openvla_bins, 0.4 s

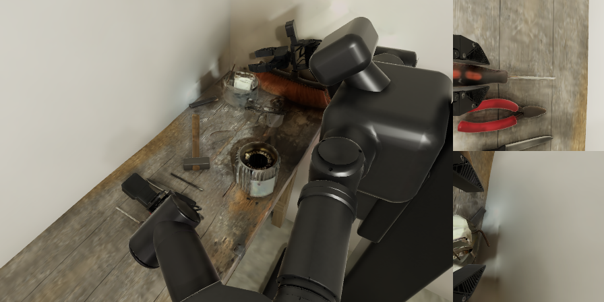R 87 -356 1174, -92 0 40, 29 -69 67, 103. L -212 227 836, -41 41 81, 53 -61 58, 33. Camera 816, -1 -69 -72

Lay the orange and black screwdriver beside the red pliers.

128 128 128 128 128 128 255 128 128 128 128 128 128 0
